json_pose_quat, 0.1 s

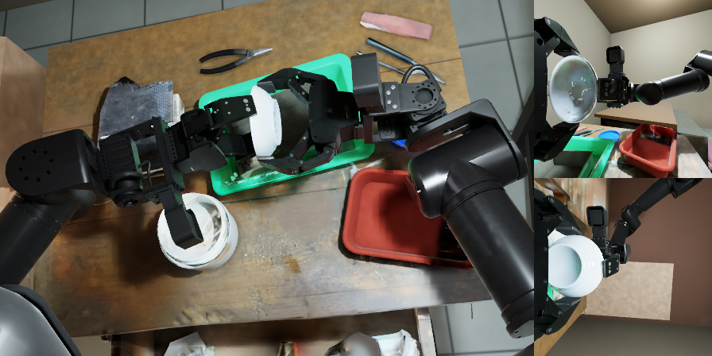R 427 -64 192, 7 100 5, 100 -7 3, 97. L 432 -86 191, 21 -98 -3, 2 3 -100, 100. Camera 119 -219 848, 33 20 -92, -7 -97 -23
{"right": {"position": [0.427, -0.064, 0.192], "rotation": [0.485, -0.498, -0.479, -0.536], "gripper": 0.097}, "left": {"position": [0.432, -0.086, 0.191], "rotation": [0.083, -0.064, 0.714, -0.692], "gripper": 0.100}}

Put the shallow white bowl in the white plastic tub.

{"right": {"position": [0.427, -0.064, 0.193], "gripper": 0.093}, "left": {"rotation": [0.083, -0.064, 0.713, -0.693], "gripper": 0.059}}
